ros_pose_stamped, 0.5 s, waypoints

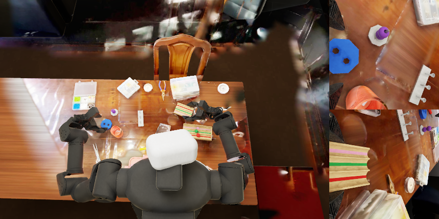R 475 -108 36, 30 76 -57, 93 -36 0, 80. L 378 422 54, 27 -42 -87, -85 -53 0, 88. Camera -5 8 1345, 35 1 -94, 2 -100 -1
right_pose: {position: {x: 0.4753, y: -0.1083, z: 0.0363}, orientation: {x: -0.731, y: -0.502, z: -0.382, w: 0.261}}
right_gripper: {position: 0.0798}
left_pose: {position: {x: 0.3775, y: 0.4221, z: 0.0542}, orientation: {x: 0.845, y: -0.468, z: 0.228, w: 0.124}}
left_gripper: {position: 0.0879}

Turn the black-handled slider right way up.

right_pose: {position: {x: 0.4753, y: -0.1083, z: 0.0743}, orientation: {x: -0.731, y: -0.502, z: -0.382, w: 0.260}}
right_gripper: {position: 0.0383}
left_pose: {position: {x: 0.3781, y: 0.4231, z: 0.0545}, orientation: {x: 0.845, y: -0.468, z: 0.227, w: 0.124}}
left_gripper: {position: 0.0884}
